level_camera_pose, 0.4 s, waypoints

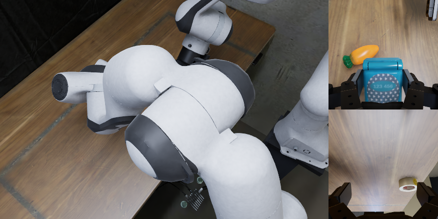R 35 867 612, -41 72 -55, 80 0 -60, 85. L -145 852 597, 38 77 52, 80 1 -60, 48. Camera 986, 0 86 52, 100 0 0
R509717403459572445580500440085 L464713399538577552580501440048

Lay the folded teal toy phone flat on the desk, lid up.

R522719394476592470578500438085 L458721398520594527581500442008
